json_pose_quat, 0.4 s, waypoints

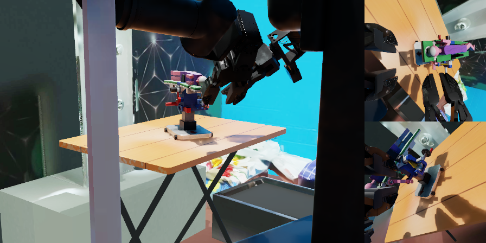R 268 -28 150, 58 57 -59, -81 31 -50, 22. L 177 69 131, 64 -29 -71, -42 -91 0, 35. Camera -696 858 311, 78 -60 -20, -61 -79 0
{"right": {"position": [0.268, -0.028, 0.150], "rotation": [0.455, -0.586, 0.670, 0.027], "gripper": 0.022}, "left": {"position": [0.177, 0.069, 0.131], "rotation": [0.080, 0.903, -0.198, 0.374], "gripper": 0.035}}

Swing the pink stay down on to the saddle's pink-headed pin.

{"right": {"position": [0.290, -0.009, 0.128], "rotation": [0.455, -0.586, 0.670, 0.025], "gripper": 0.021}, "left": {"gripper": 0.036}}
